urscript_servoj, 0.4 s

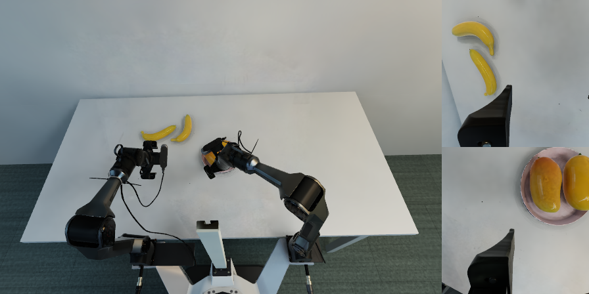R joints 49 99 -79 -9 55 20, 291 -12 139, 32 15 -94, 53 -85 5, 100. L joints -6 78 -54 2 45 86, 321 266 144, 44 -5 -90, -90 5 -44, 99. Camera -170 -26 995, 54 1 -84, -2 -100 -3
servoj([0.8633, 1.7286, -1.3718, -0.1596, 0.9552, 0.3535]) # right
rq_move(2) # right
servoj([-0.1019, 1.3582, -0.9431, 0.0411, 0.7820, 1.4967]) # left
rq_move(3) # left

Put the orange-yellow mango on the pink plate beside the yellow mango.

halt
